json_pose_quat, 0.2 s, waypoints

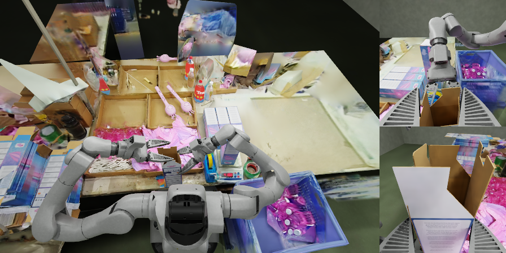R 268 51 278, -24 78 -58, 96 29 0, 105. L 266 87 429, 21 -86 -46, -98 -21 -5, 76. Camera -173 9 1280, 56 -2 -82, 0 -100 3
{"right": {"position": [0.268, 0.051, 0.278], "rotation": [0.368, -0.528, -0.715, -0.273], "gripper": 0.105}, "left": {"position": [0.266, 0.087, 0.429], "rotation": [0.308, 0.656, -0.547, 0.418], "gripper": 0.076}}

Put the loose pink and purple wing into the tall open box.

{"right": {"rotation": [0.370, -0.527, -0.714, -0.273], "gripper": 0.098}, "left": {"position": [0.268, 0.087, 0.439], "rotation": [0.309, 0.657, -0.547, 0.417], "gripper": 0.091}}
